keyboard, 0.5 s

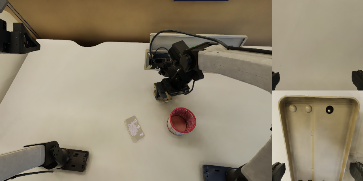R 101 531 226, -35 92 -14, 87 38 33, 71. L -328 252 261, 6 88 47, 100 -2 -9, 81. Camera 566, -5 90 43, 100 5 0

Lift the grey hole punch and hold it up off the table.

R> x60
